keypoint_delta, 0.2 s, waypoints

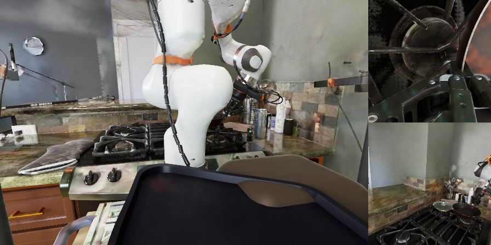R 190 166 905, -47 88 8, -87 -48 10, 4. Camera 295, 0 20 98, 100 2 0

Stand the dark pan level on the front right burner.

R551523511491497494499500492
